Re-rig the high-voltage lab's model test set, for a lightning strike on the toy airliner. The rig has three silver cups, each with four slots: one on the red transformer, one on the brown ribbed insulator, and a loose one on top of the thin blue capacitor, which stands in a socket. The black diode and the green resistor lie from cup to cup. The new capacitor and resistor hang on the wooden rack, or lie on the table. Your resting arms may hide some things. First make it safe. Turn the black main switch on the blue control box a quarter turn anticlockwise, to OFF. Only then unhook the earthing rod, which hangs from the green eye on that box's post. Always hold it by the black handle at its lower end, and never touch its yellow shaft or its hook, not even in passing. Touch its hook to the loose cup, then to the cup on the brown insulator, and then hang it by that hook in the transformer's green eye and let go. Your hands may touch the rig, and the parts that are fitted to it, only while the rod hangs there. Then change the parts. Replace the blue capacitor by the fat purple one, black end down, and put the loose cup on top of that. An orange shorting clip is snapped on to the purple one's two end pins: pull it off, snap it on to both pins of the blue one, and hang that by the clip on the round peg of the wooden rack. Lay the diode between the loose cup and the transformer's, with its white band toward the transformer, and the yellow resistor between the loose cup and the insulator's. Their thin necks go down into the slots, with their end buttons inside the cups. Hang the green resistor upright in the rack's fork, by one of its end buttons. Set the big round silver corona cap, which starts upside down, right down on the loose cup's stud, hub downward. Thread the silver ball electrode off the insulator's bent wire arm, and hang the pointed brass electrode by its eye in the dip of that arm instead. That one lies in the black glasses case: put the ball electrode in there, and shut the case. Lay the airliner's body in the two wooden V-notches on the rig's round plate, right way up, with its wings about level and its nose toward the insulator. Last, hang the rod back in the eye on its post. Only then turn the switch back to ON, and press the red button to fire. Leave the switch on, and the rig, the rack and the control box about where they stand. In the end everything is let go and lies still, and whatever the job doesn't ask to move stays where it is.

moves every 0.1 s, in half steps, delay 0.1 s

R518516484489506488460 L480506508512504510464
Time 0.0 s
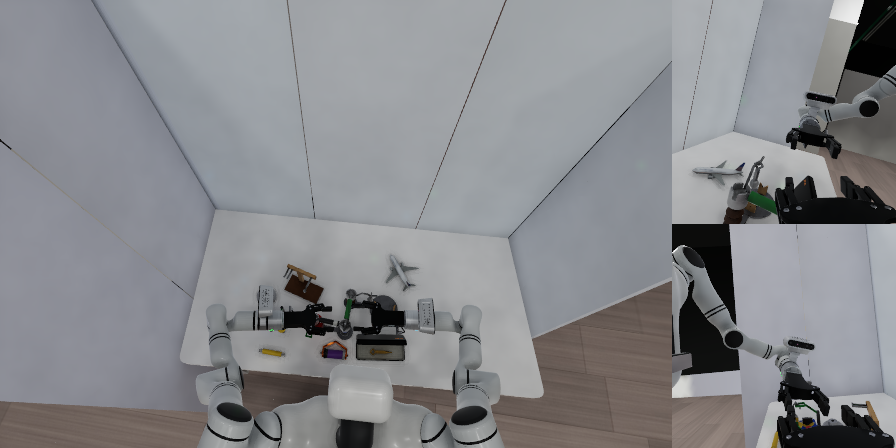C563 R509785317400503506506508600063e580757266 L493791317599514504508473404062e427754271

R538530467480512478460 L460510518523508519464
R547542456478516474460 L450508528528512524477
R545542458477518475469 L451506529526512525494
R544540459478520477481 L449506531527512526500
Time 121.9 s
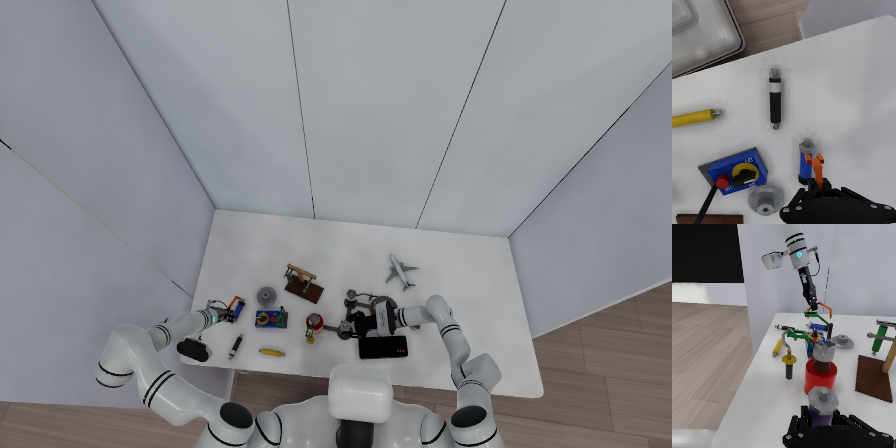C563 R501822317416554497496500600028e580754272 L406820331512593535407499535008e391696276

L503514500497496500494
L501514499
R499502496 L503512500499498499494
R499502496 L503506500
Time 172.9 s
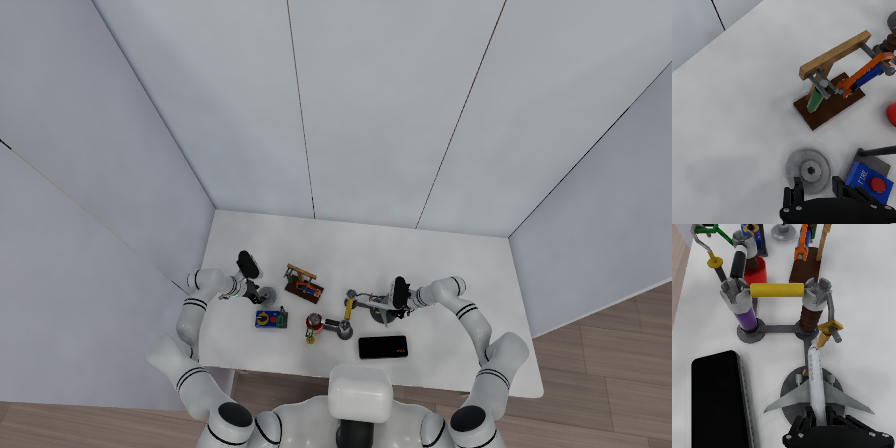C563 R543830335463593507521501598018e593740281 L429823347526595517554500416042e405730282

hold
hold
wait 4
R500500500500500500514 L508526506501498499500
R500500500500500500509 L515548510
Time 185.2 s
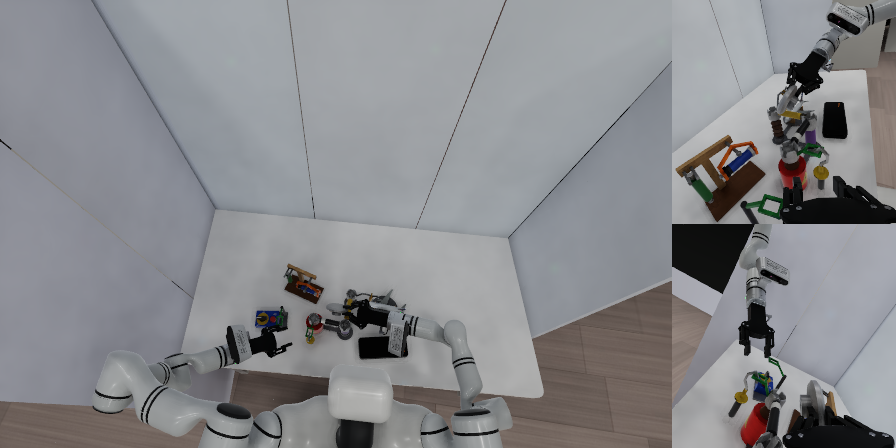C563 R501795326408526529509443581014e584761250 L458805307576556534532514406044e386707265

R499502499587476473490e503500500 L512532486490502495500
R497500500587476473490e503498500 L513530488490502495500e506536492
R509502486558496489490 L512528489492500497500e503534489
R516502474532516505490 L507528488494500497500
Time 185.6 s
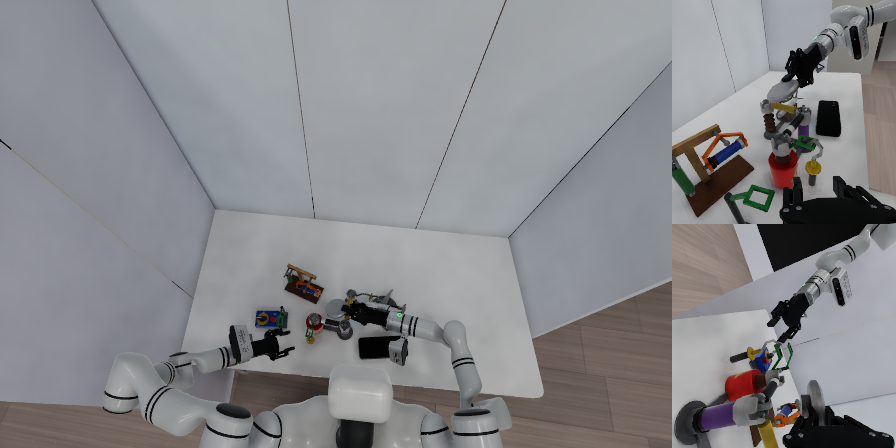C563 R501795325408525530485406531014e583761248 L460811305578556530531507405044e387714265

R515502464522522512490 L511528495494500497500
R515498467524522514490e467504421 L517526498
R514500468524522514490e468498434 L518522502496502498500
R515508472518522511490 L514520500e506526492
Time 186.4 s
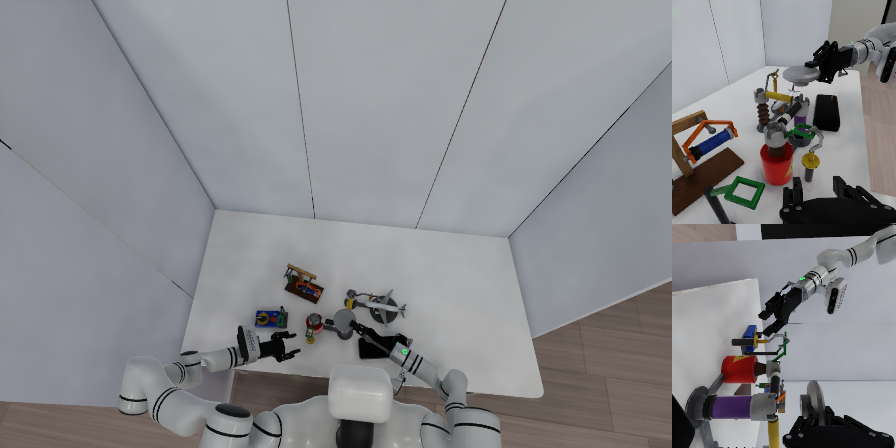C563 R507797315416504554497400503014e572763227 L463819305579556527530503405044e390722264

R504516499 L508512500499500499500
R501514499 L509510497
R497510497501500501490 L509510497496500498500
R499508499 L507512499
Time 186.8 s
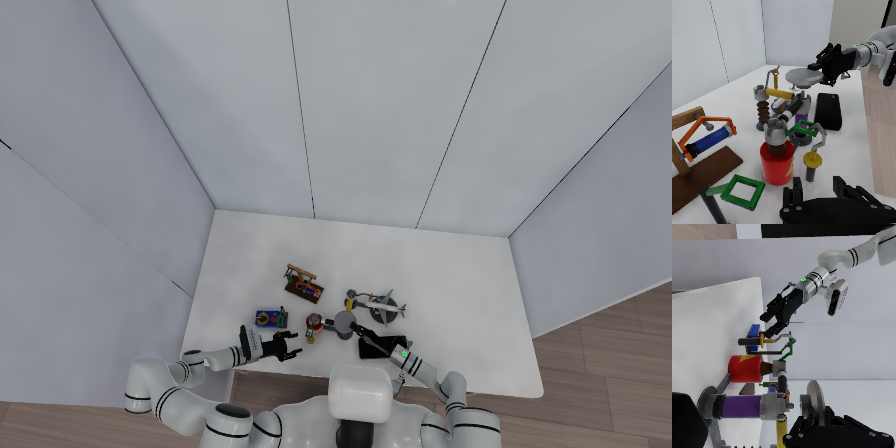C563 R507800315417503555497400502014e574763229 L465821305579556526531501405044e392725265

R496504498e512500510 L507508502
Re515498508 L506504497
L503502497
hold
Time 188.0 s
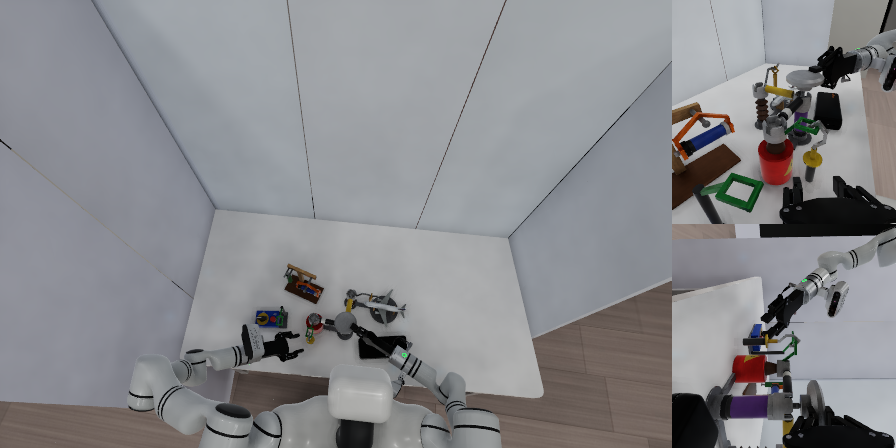C563 R508803314417502555499400502014e576763232 L466823305579556525531500405044e393726266

R497498503
R497502500
R497502500e511498506
R499506501e512498510
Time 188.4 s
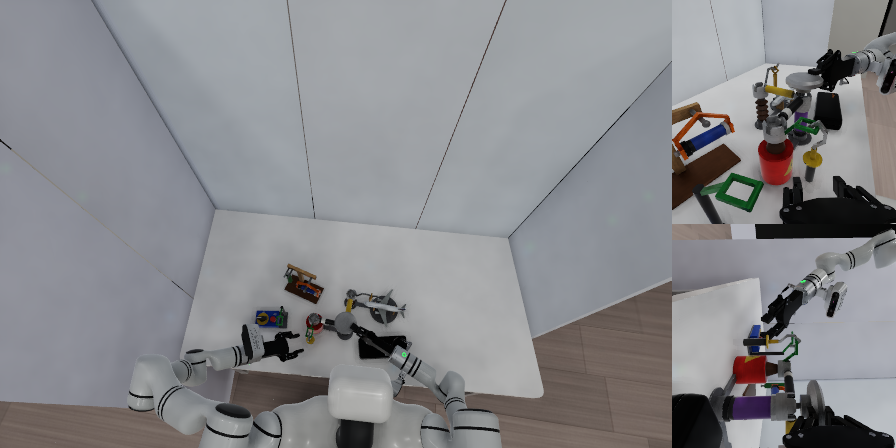C563 R507803314416499555501400501014e575763235 L466823305579556525531500405044e393726266

R503512503
R500510500
R499508501
R499506501
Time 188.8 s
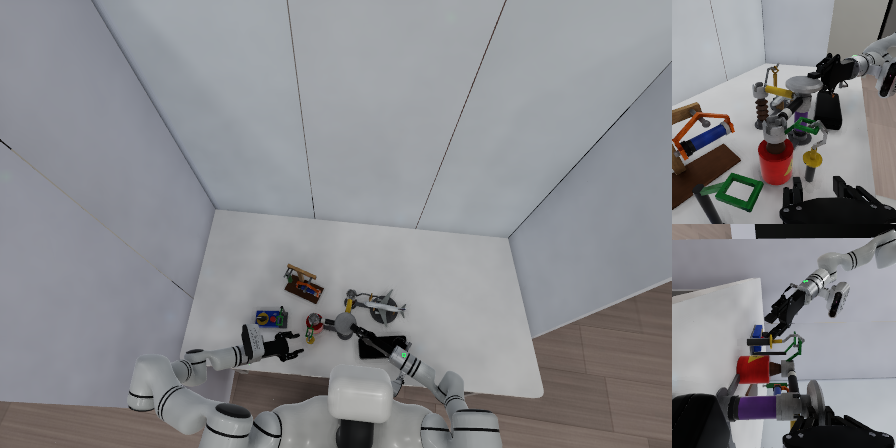C563 R508805315416499555501400501014e577763238 L466823305579556525531500405044e393726266

R499506501
R500506500
R500506500
R500506500
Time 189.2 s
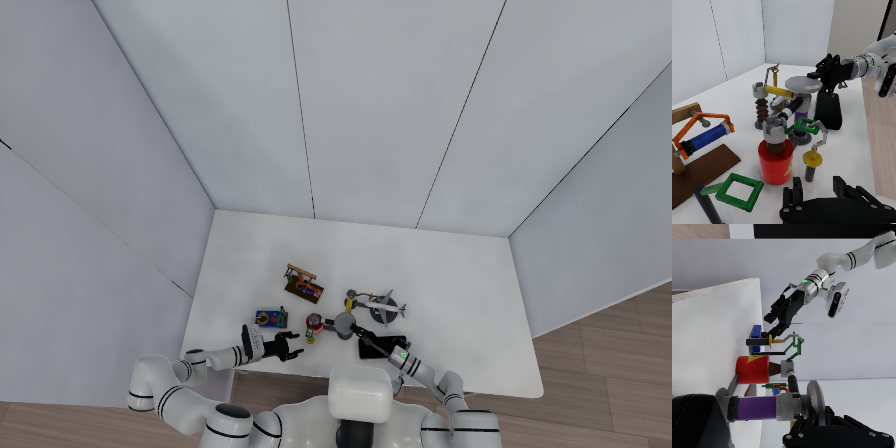C563 R507805315416498554502400500014e576764239 L466823305579556525531500405044e393726266

R500506500
R500500500
hold
hold
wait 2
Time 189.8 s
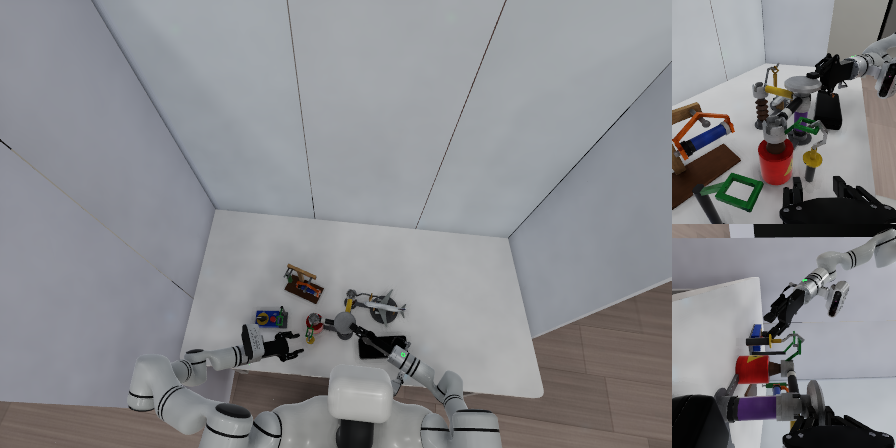C563 R507805315416499555502400501014e576764239 L466823305579556525531500405044e393727266

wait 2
R500500500501500501514 L515510505500500500489
R500500500501500501505 L531520510500500500489
L532518511500500500493
R497494503 L524514511
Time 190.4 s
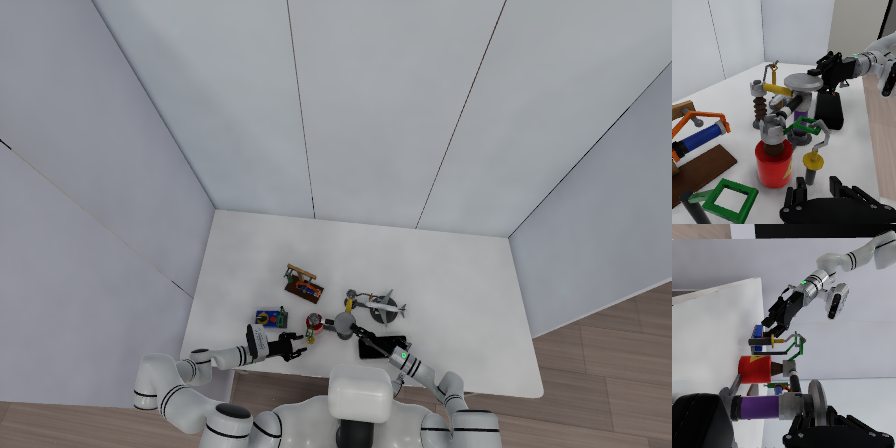C563 R508806315416499555502400501021e576763239 L469825306579556525530500405034e394729267

R516498491 L518512511
R533498480 L520510509
R556494475e540488482 L517508509
R567486475e550482478 L512508507
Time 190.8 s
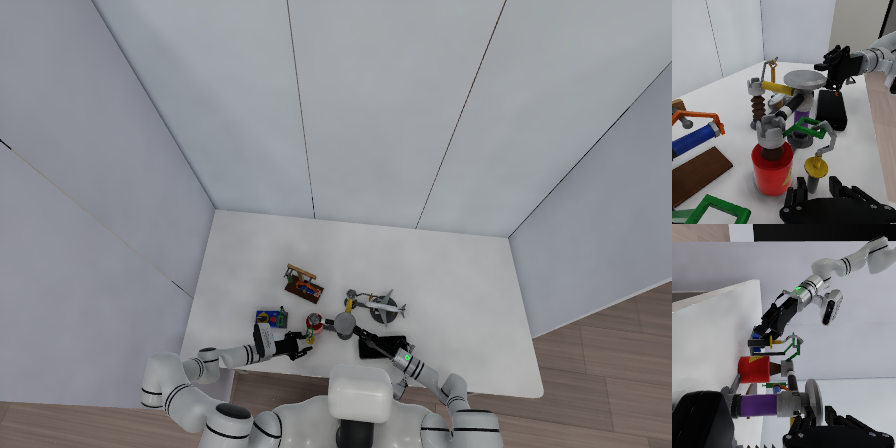C563 R511805312416498554503400500019e578763238 L473828307579556525530499405034e397732268

R556486483 L508506506
R553480492 L512506507
R558468495 L515508510
R561470498 L515508510
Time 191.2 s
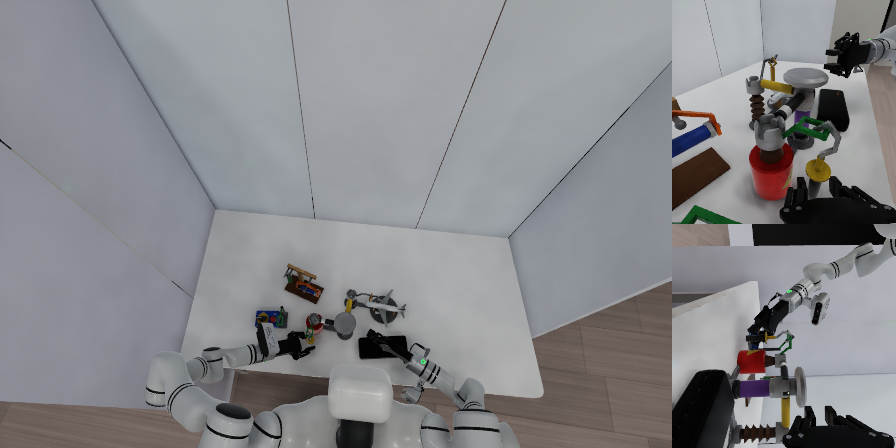C563 R522801309416498554503400501019e586760235 L476830307579556525531499405034e398734268

R561470498 L507504507
R559466499 L501500504
R555470498 L501500504
R534482498 L501498504
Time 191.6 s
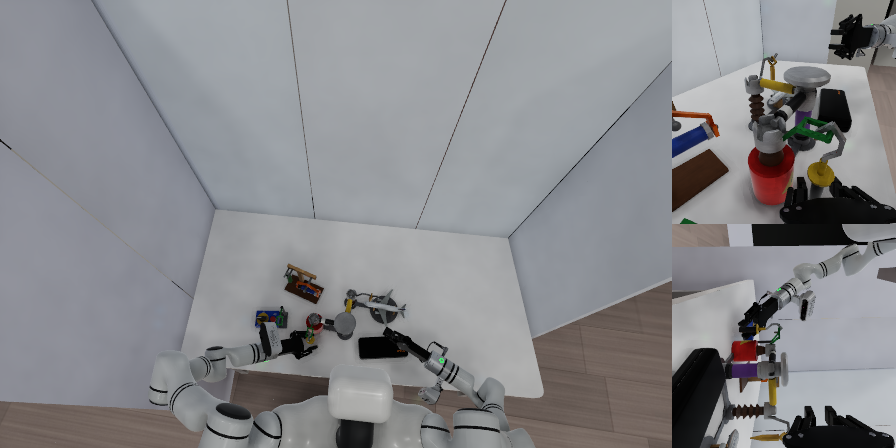C563 R534795309416498555503400501019e593756232 L477831308579556525530499405034e399735269

R528486498 L500498503
R528482498 L498498504
R530482500
R524486499
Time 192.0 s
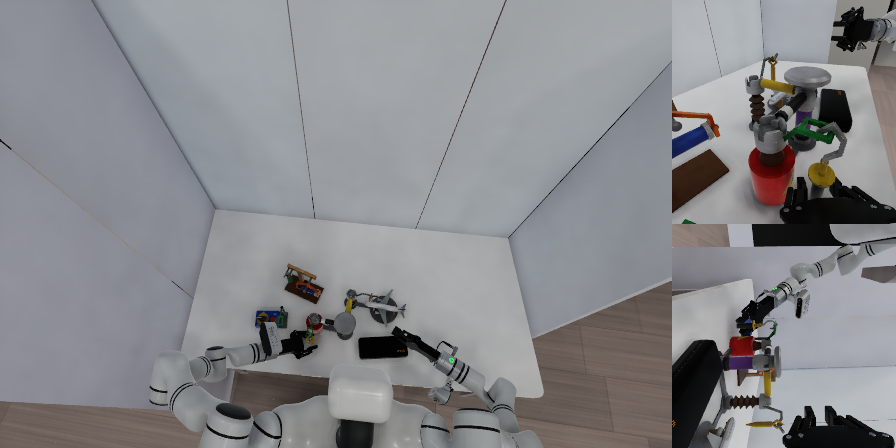C563 R539792309416499555502400501019e596754231 L477831308579556525531499405034e399735269

R521488499
R518490499
R516492499
R514492500
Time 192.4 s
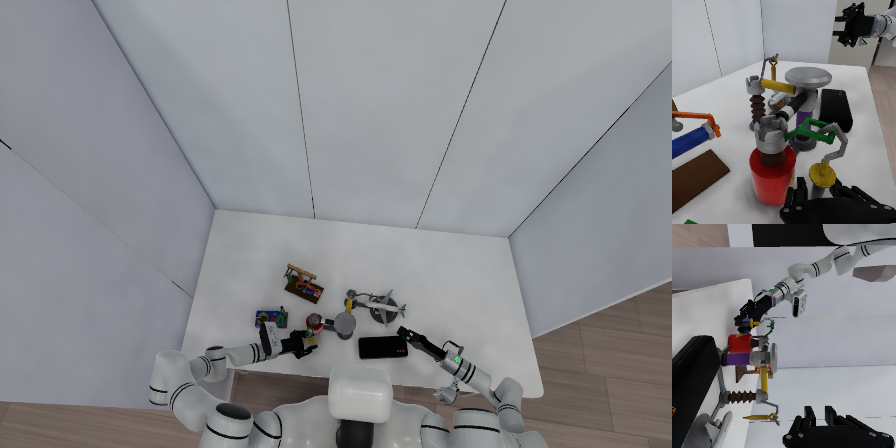C563 R543790309416498555502400501019e598752231 L477830308579556525531500405034e399735269

R514492500
R516492499
R510494499
R506496500
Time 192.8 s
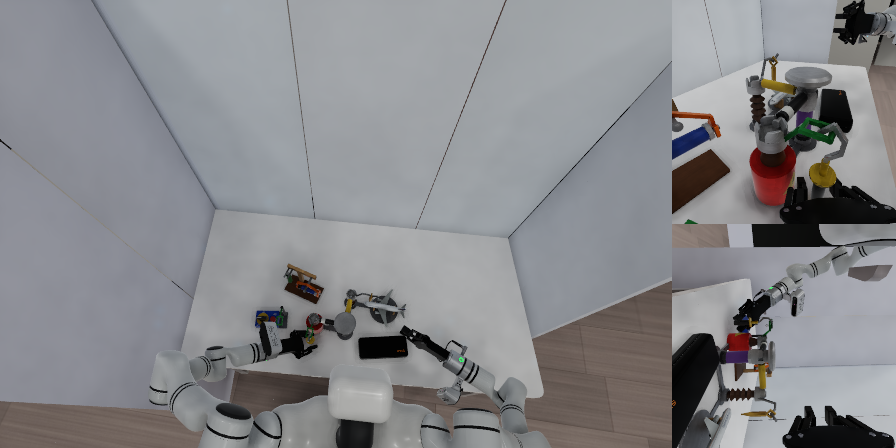C563 R545789309416498554502400501019e599751231 L477830308579556525531500405034e399735269

R506498500
R506498500
R504498502
R503498500
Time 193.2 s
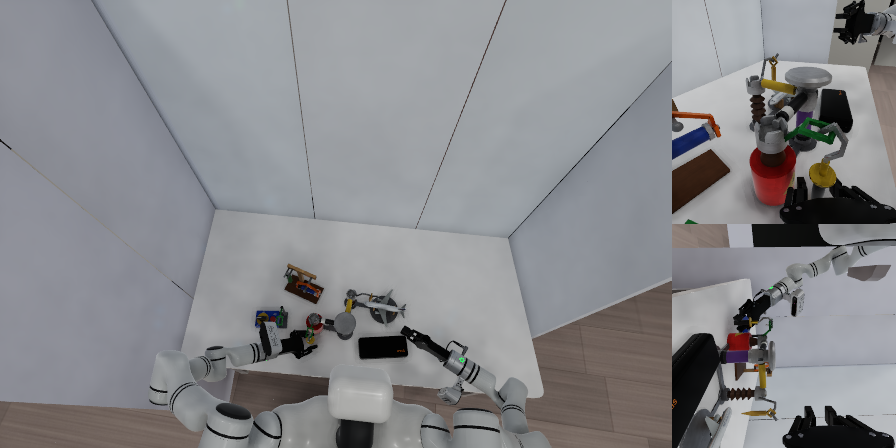C563 R545789309416498555502400501019e599751231 L477830308579556525531500405034e399735269

hold
hold
hold
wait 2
L500500500500500500467
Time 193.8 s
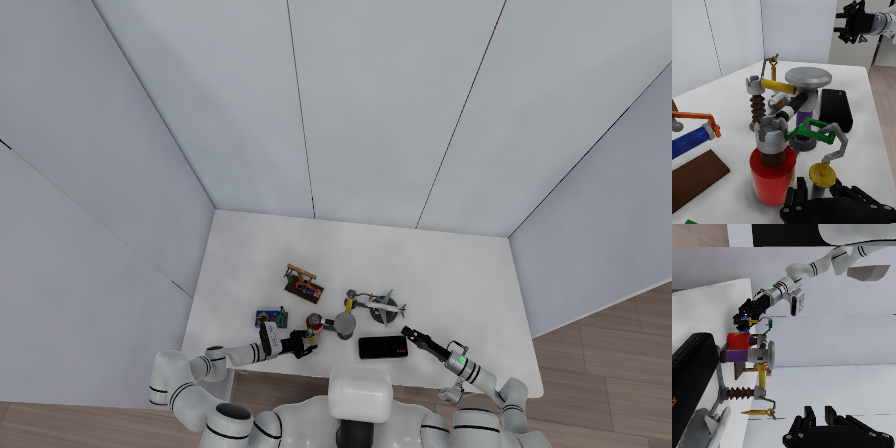C563 R545788309416498555502400500019e600751231 L477830308579556525531500405034e399735269

L500500500500500500467
L500500500500500500481
L500500500500500500487
L500488500500500500487
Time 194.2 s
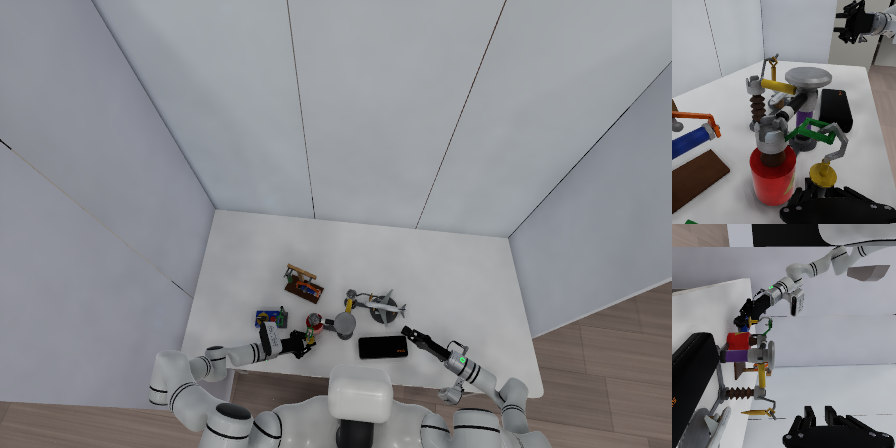C563 R545788309416498555502400500019e600751231 L477830308579556525531500405014e399734269

L499476501501502499487
L496474496
L496476487
L495484477
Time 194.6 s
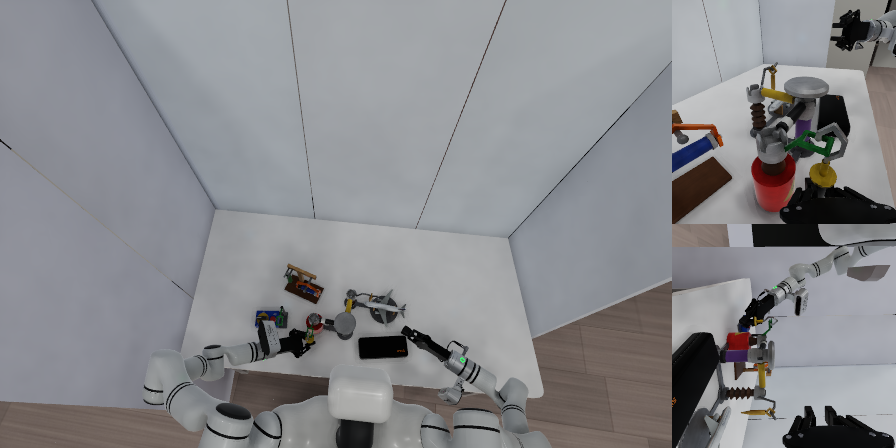C563 R545788309416498555502400500019e600751231 L477826308580555525530500404014e397731269

L491492473
L483490473
L475484477499496501490
L455484496499492501490
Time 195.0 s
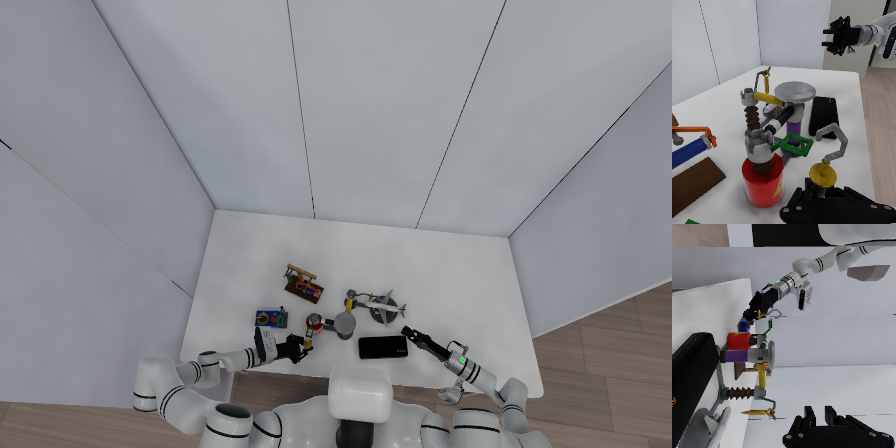C563 R545788309416498555502400500019e600751231 L475823303580555525530500405014e393728265

L436488511499488501490
L434490518499488501490
L443500515500486500490
L450508514500486500490
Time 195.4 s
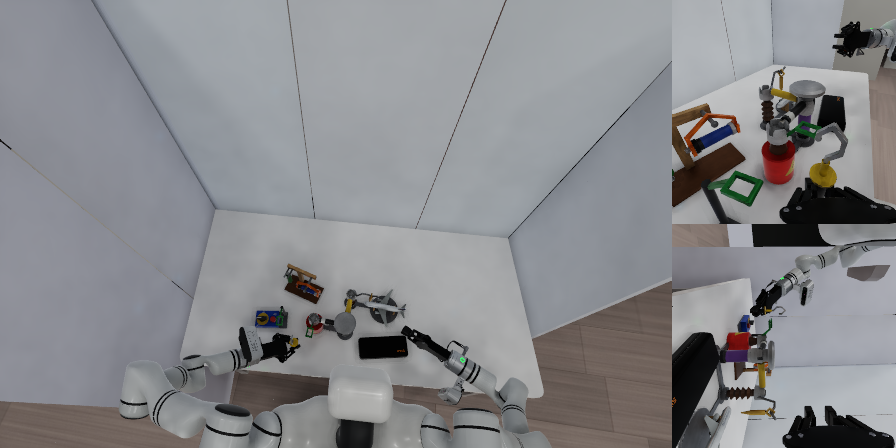C563 R545788309416498555502400500019e600751231 L465820305577556530536500407014e390724262

L456512508499486499490
L467508509499488499490
L479506504499492499490
L490506510
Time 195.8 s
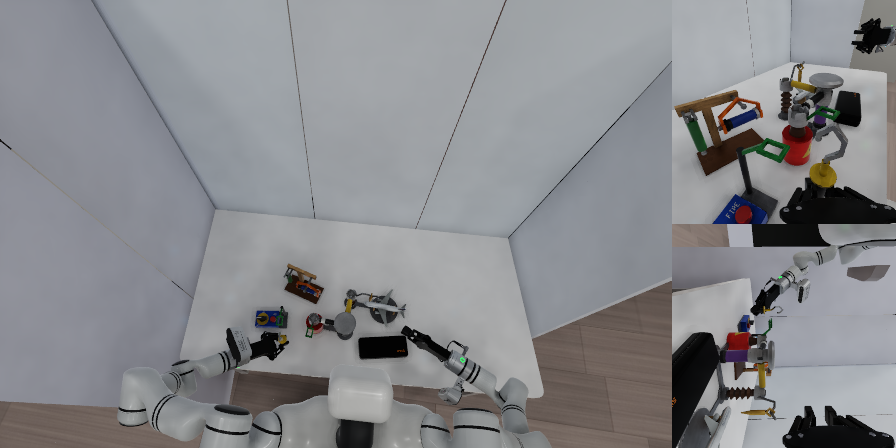C563 R545788309416498555502400500019e600751231 L455822308574556538545500411014e390725259

L495508513500496500490
L500506511e503508497
L500506508
L498508507
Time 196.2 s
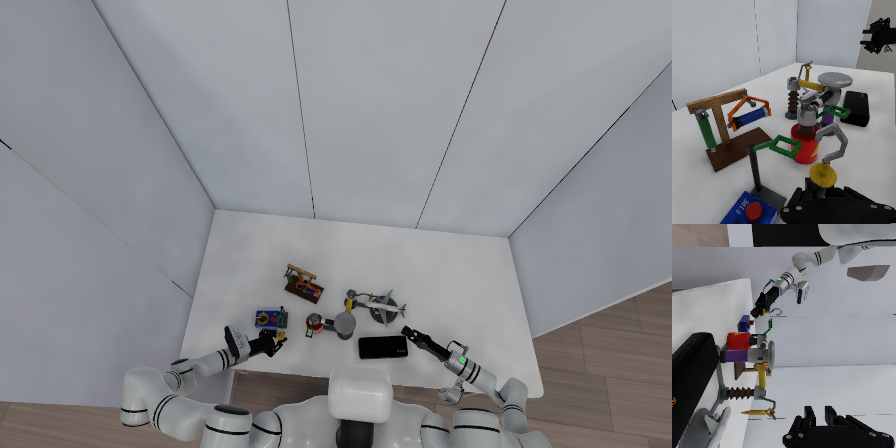C563 R545788309416498555502400500019e600751231 L453823311573555540547500412014e390726259

L500506508499498499490
L500504508
L500504506
hold
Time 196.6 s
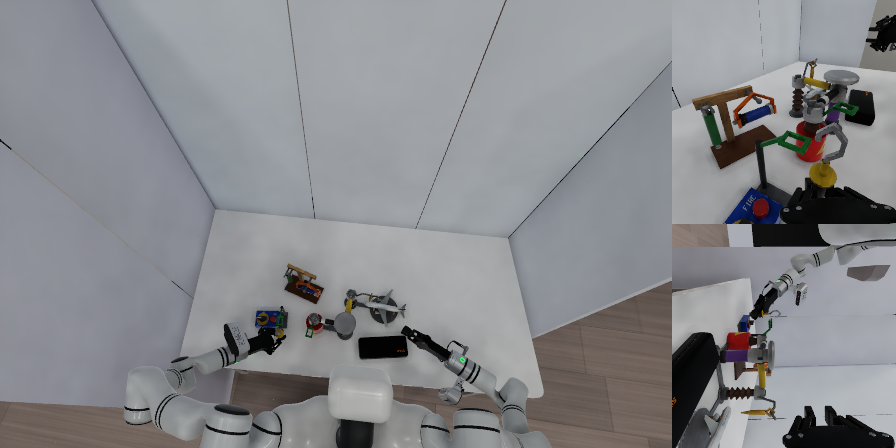C563 R545788309416498555502400500019e600751231 L452824313573555540548500412014e391728259

L503502497
L503502497
L503502497
hold
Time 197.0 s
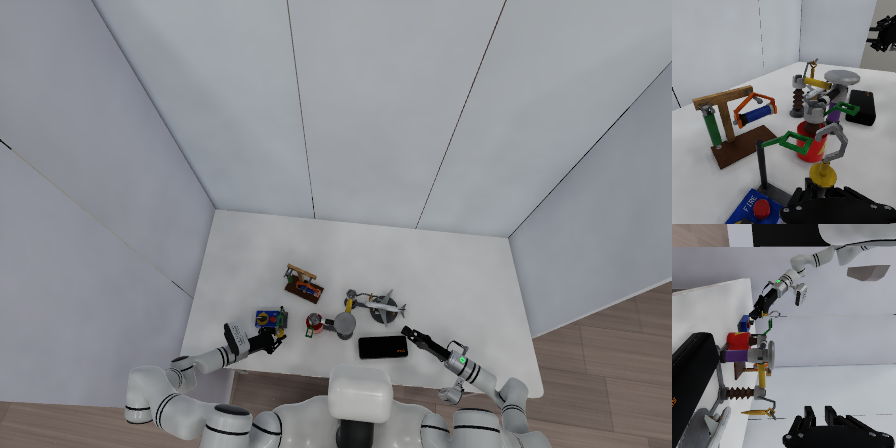C563 R545788309416498555502400500019e600751231 L452824313573555540548500412014e391728260

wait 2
L501502504
L501502510501498501490
L501502513
L501502513
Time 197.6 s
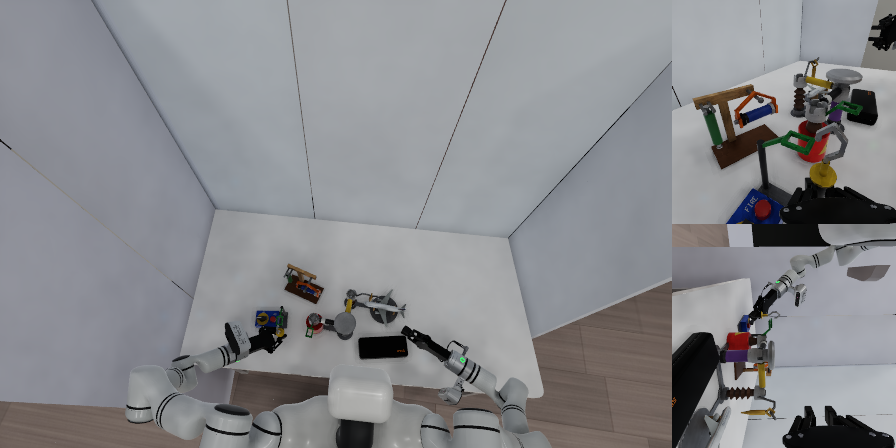C563 R545788309416498555502400500019e600751231 L453825314573556541549500413014e392728260

L501504513
L504502513
L502506511
L501508510
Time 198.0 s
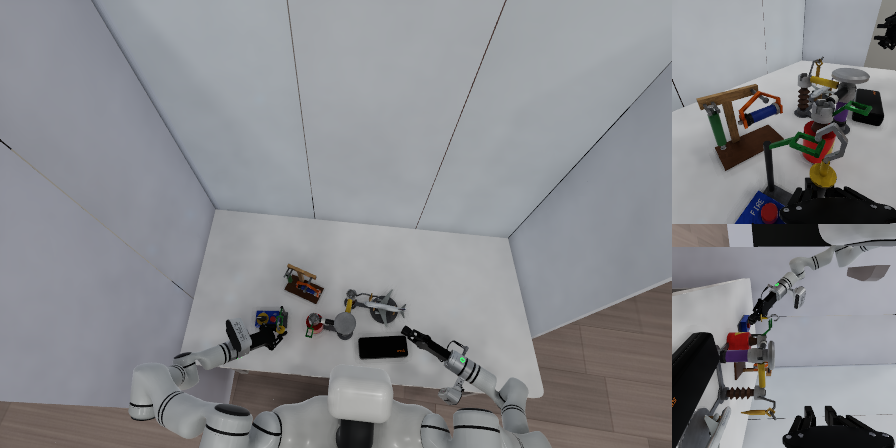C563 R545788309416498555502400500019e600751231 L453825316572556541549501413014e392729261

L501508507
L503508506
L503512503
L503512500
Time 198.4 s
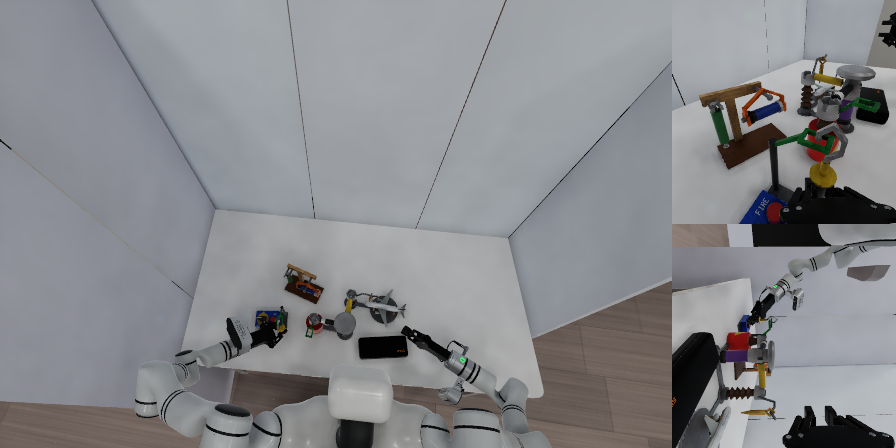C563 R545788309416498555502400500019e600751231 L452827318572556541549501413014e394731263

L503512500
L503512500
L503512500
L501506499
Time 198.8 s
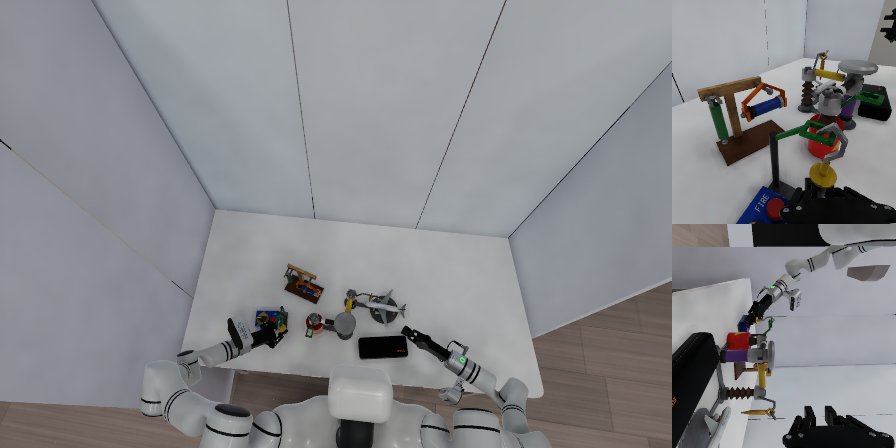C563 R545788309416498555502400500019e600751231 L452830319572556541549501413014e396734263

hold
hold
hold
L501500499500500500521
L500500500500500500521
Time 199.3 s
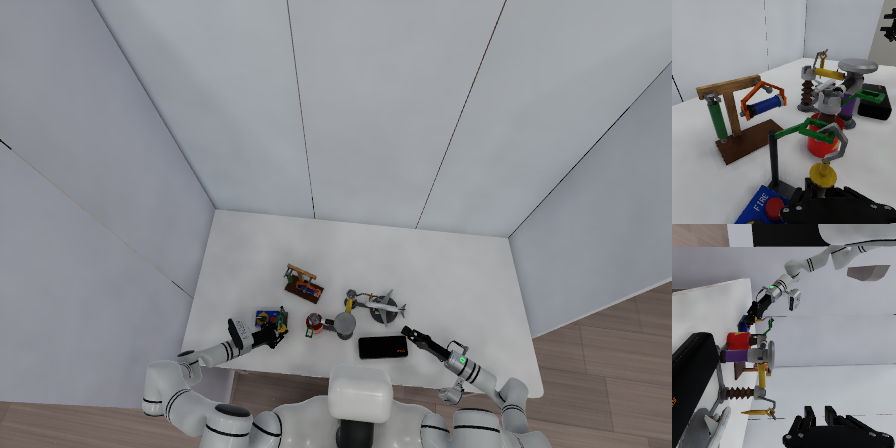C563 R545788309416498555502400500019e600751231 L453830319572555541549501413016e397735263

L500500500500500500517
hold
hold
hold
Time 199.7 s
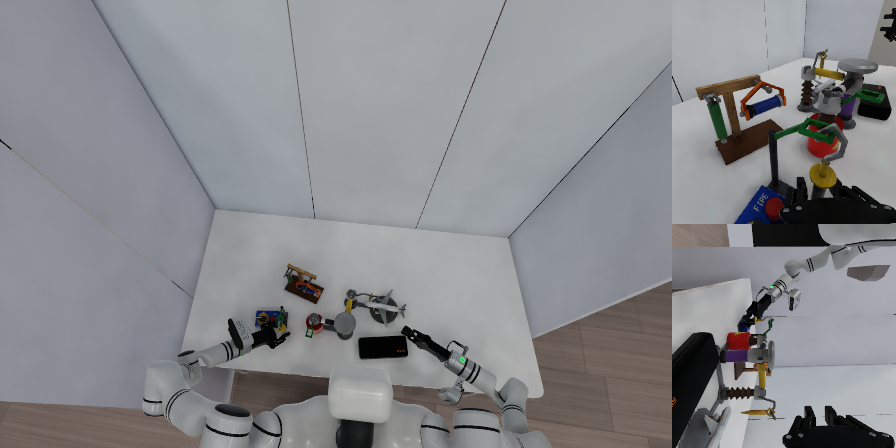C563 R545788309416498555502400500019e600751231 L453830319572555541549500413034e397735263

L483492491
L467482482
L453476473
L451474471
L453474479501502513500
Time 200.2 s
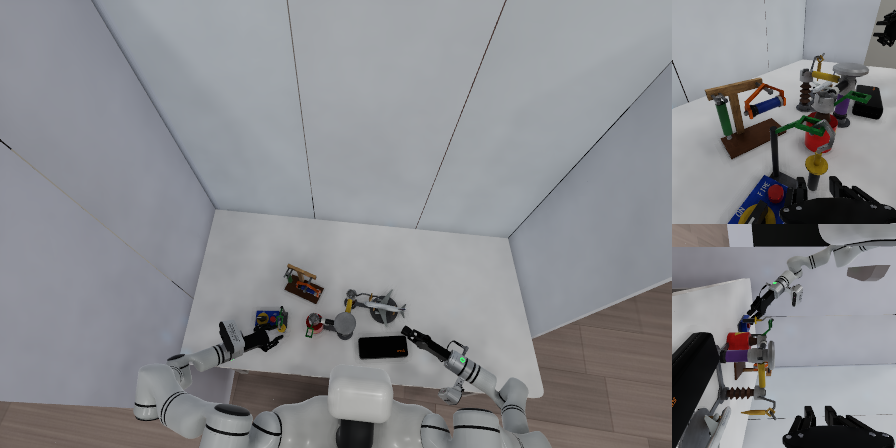C563 R545788309416498555502400500019e600751231 L448827316573555541549500413034e394732261

L457472489502504523500
L466480505503504533500
L475492515504504537500
L484494518504506537500
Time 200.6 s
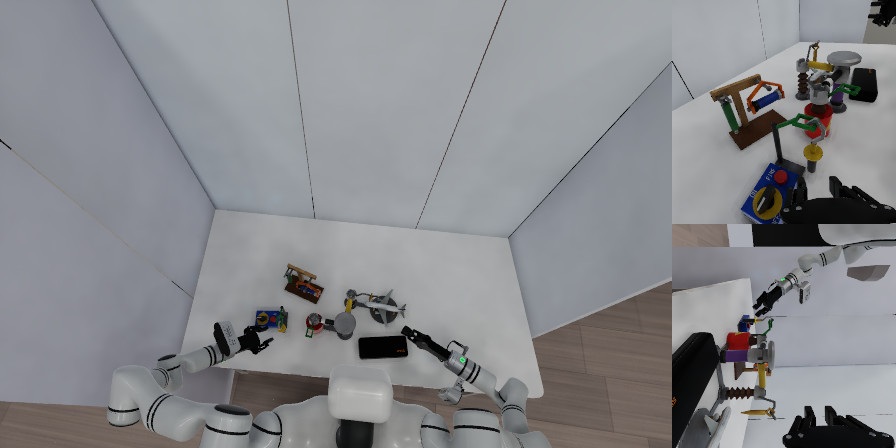C563 R545788309416498555502400500019e600751231 L440823313565565540546508412034e387719259

L482496519503508538500
L485494519502510537500
L488492519502510537500
L487494518500510535500
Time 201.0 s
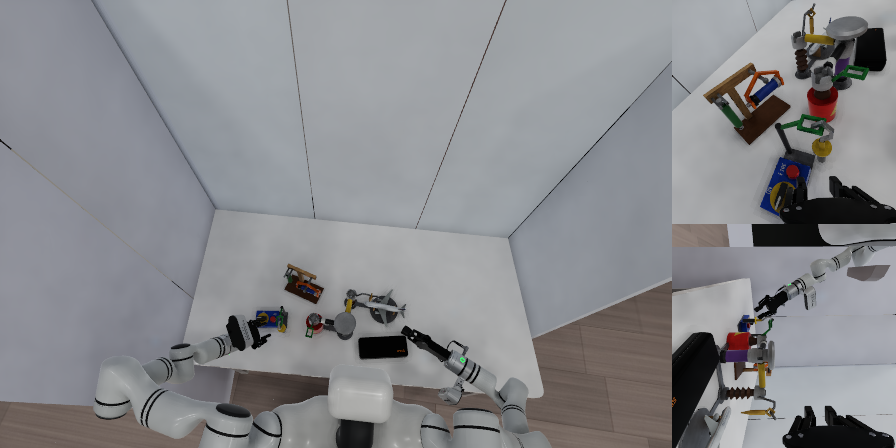C563 R545788309416498555502400500019e600751231 L438822316548579538537521409034e386708262

L488494519500512535500
L488492522499512537500
L492490521497512535500
L492490524497514535500e533480556
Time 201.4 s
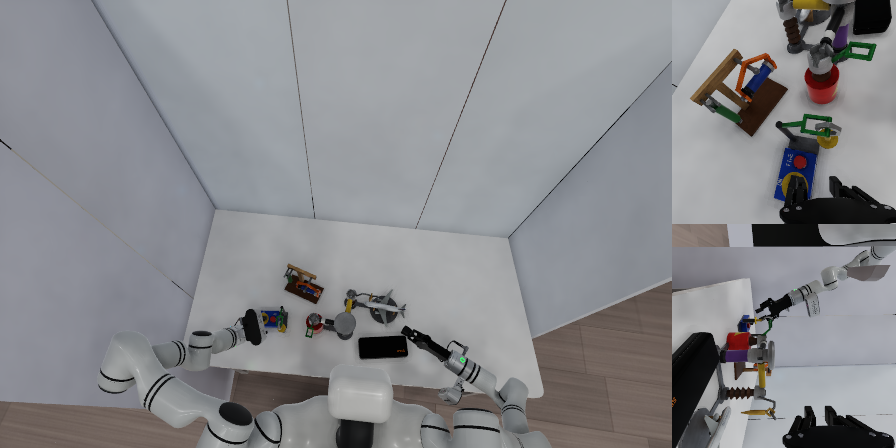C563 R545788309416498555502400500019e600751231 L435821319526591533521528406034e390700275

L494492520496514534500e535492549
L497496514492510532500
L494496517492514532500
L499512517494510522500
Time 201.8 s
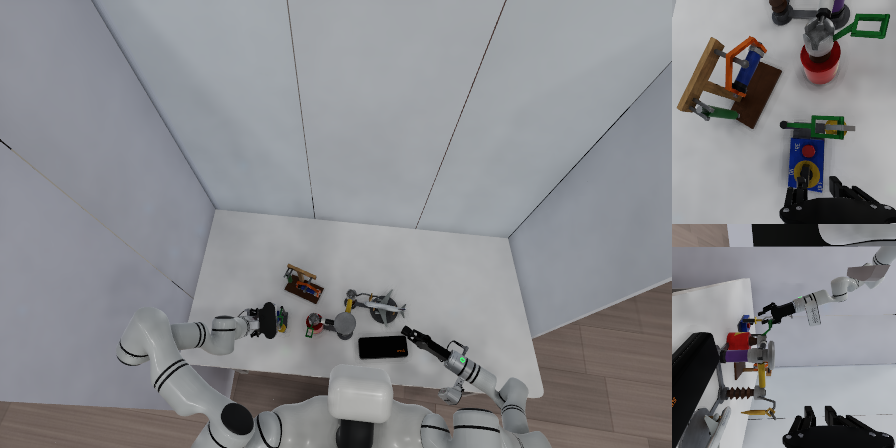C563 R545788309416498555502400500019e600751231 L432820323505596528504528404034e398698286

L498528516497504514500
L498530510497502508500e506546503
L500526506e493546490
L496524498
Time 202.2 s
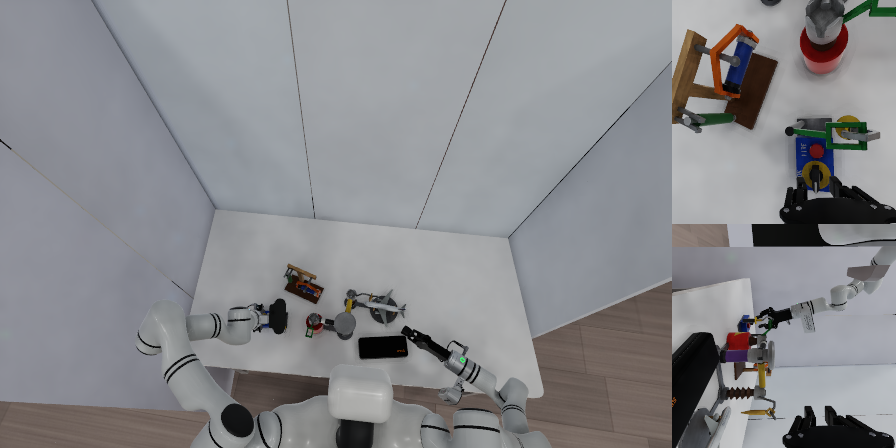C563 R545788309416498555502400500019e600751231 L432824327497596526497526404034e403703291

L499520499
L501514501
L501514501e487536480
L499514501e484540474
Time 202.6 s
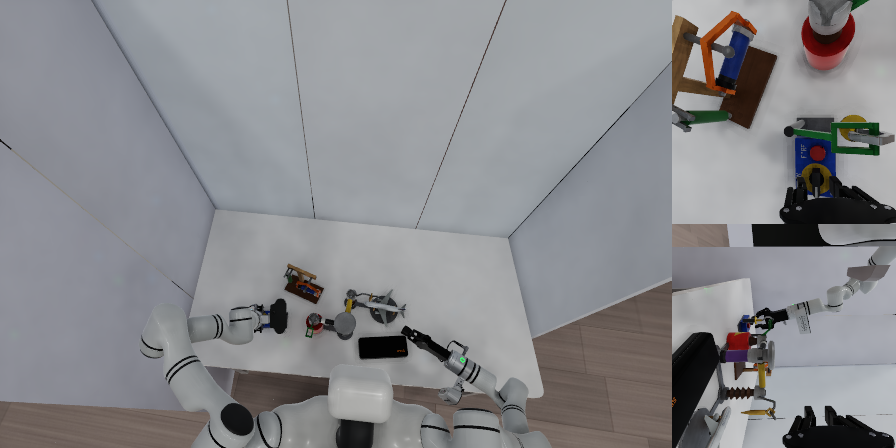C563 R545788309416498555502400500019e600751231 L432827328497597526497526403034e402708290

L495516494
L497512497
L501506501e495518489
Le495516489
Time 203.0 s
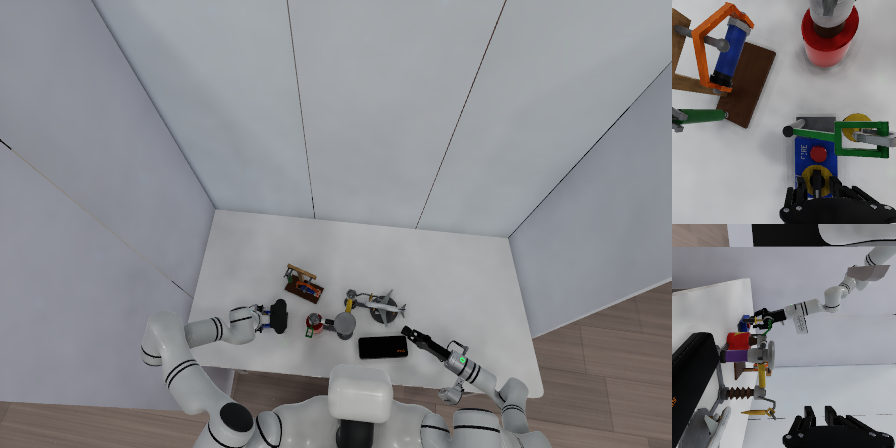C563 R545788309416498555502400500019e600751231 L432829327497597525498525403034e401713287

L499502496
hold
hold
hold
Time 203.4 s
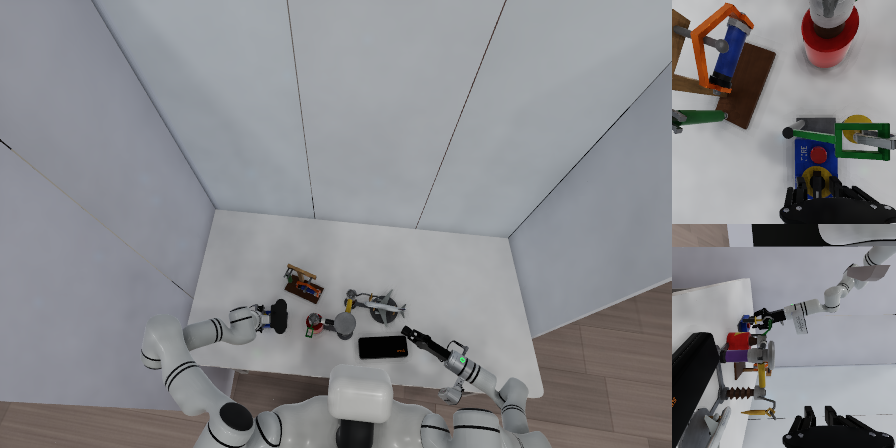C563 R545788309416498555502400500019e600751231 L432830327497597525498525403034e400714286

hold
L497500500501500501478
L497502500501500501478
L500502497500500500486
Le492516486
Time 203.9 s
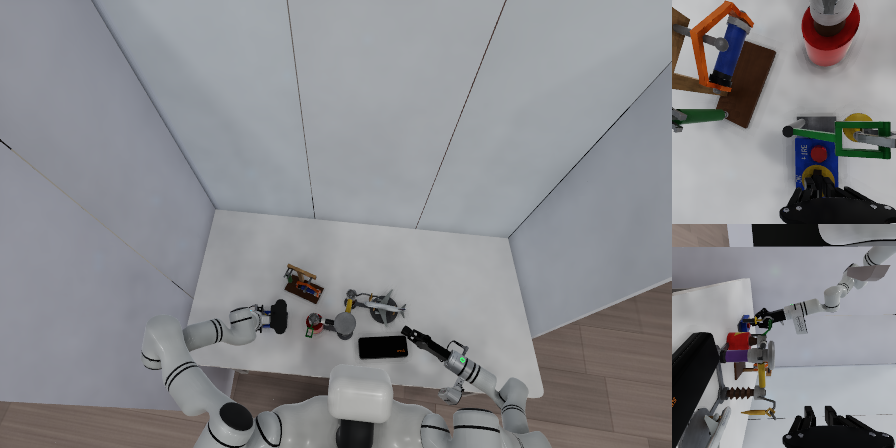C563 R545788309416498555502400500019e600751231 L432830328496597526498526403014e400715285

L500500500500534508500e493510490
L500502497497566517500
L500500500497572520500
L499500501497572520500e500498500
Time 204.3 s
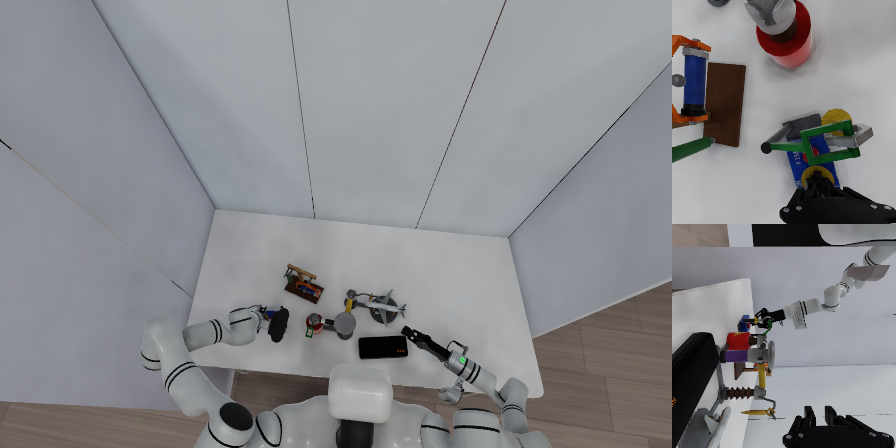C563 R545788309416498555502400500019e600751231 L432830327497597526465523409013e400715285

L499498501497574520500e495506491
L497500500498568518500
L499500501498568518500
L499498501498570518500
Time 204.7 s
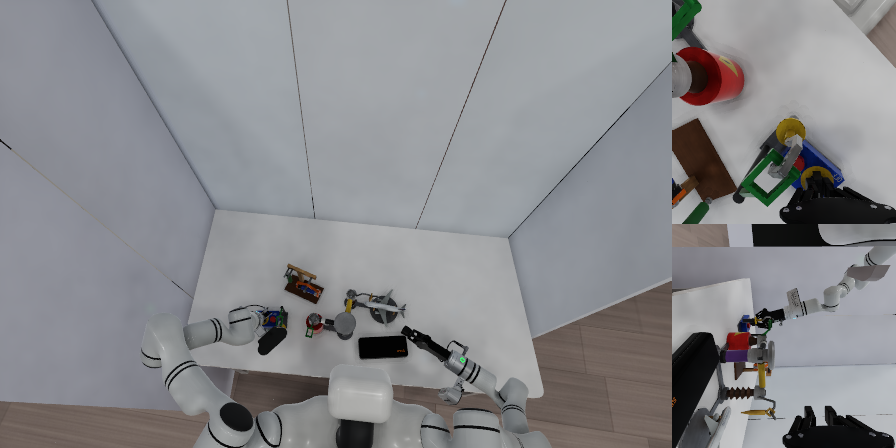C563 R545788309416498555502400500019e600751231 L432830327497597525424514436013e400713286

L498498504498570518500e495504494
L498498504499570520500e492510488
L499502499498566518500
L499500499497570520500
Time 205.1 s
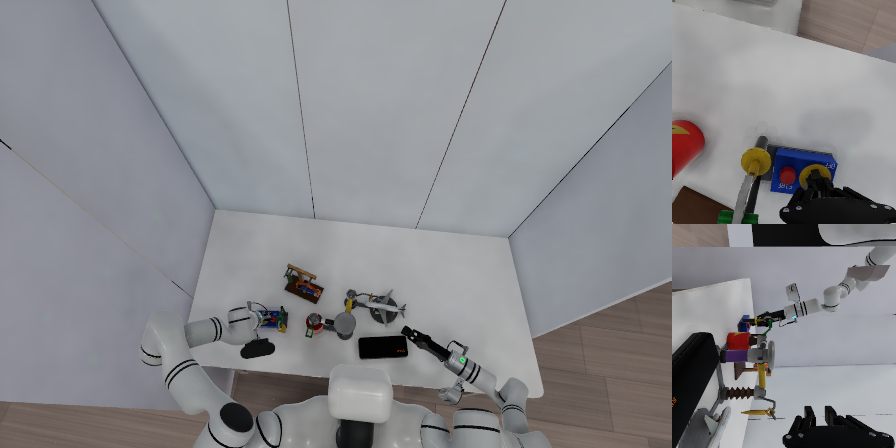C563 R545788309416498555502400500019e600751231 L432830327496597526400499491013e401712287

L500496506500540511500e497500497
L501496507501508501500e491512487
hold
hold
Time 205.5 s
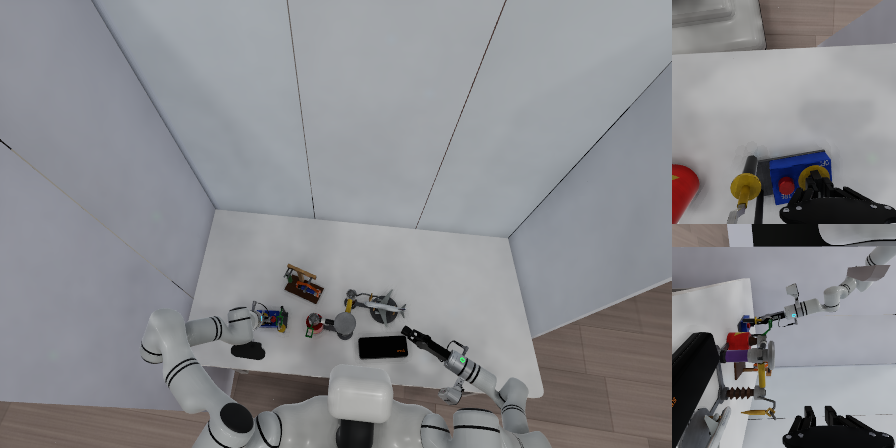C563 R545788309416498555502400500019e600751231 L431830327496597526401492515013e401711288

hold
hold
hold
hold
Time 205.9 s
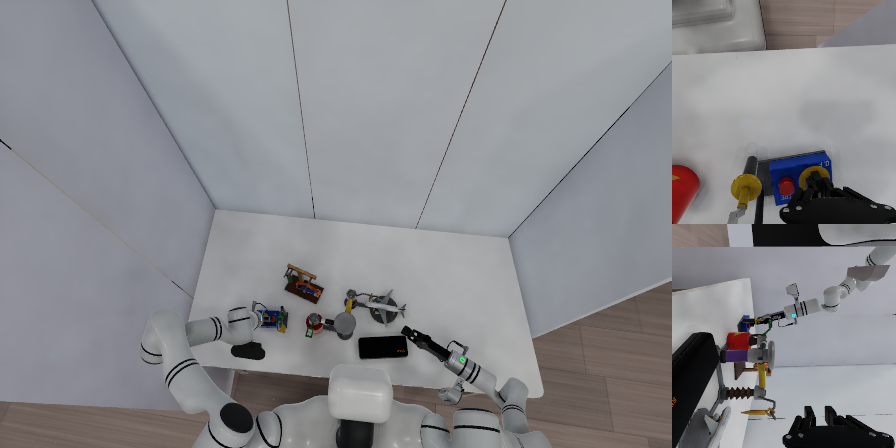C563 R545788309416498555502400500019e600751231 L432830327496597526401492515013e401711288

L500500500500502500512
L500500500500502500512
L500500500500500500508
hold
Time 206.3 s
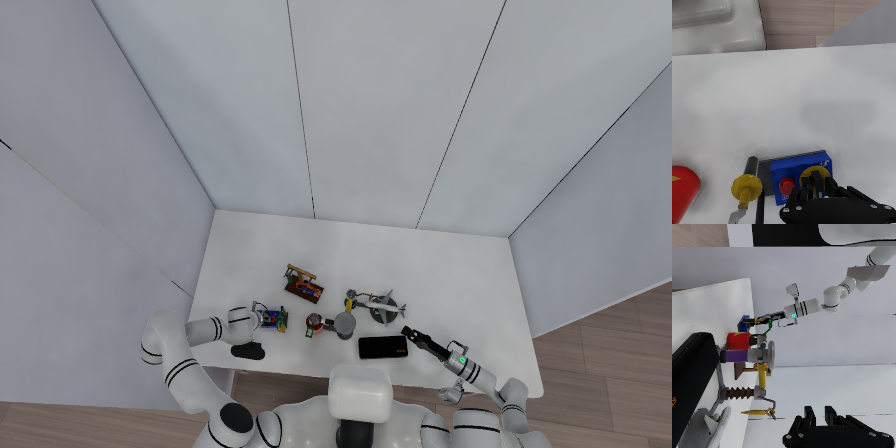C563 R545788309416498555502400500019e600751231 L432830327497597526402492516023e401711288

hold
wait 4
L500476494
L500452489e473488474
L485454484499494493500e459482456
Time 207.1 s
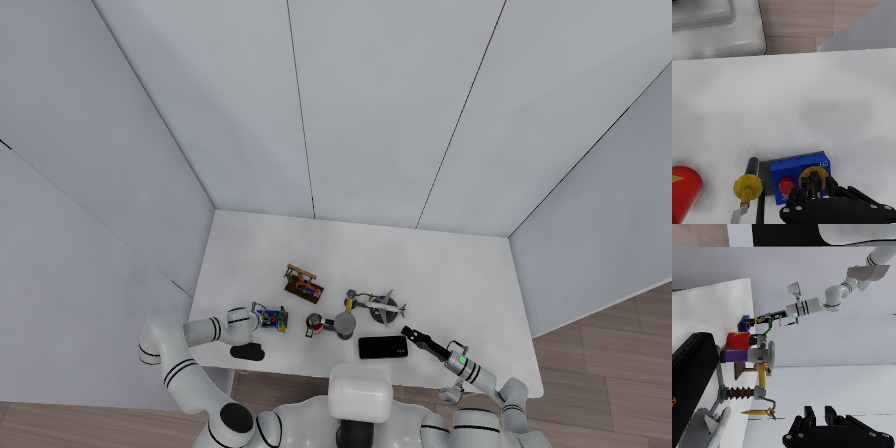C563 R545788309416498555502400500019e600751231 L432827327497597526402492516024e400709286

L461472470493484487500
L451484486491480481500
L457492507489478477500
L477498513488474478500e488498481
